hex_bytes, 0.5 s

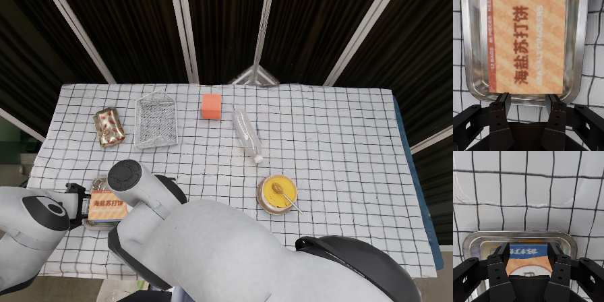R -220 798 130, -7 100 -1, 0 -1 -100, 50. L -440 802 122, 10 98 16, 2 16 -99, 46. Camera 855, 1 93 37, 100 -1 0

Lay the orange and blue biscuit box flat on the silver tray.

7FD8017FE80A80F80A69E8007FD7FF7FF7FB80475E
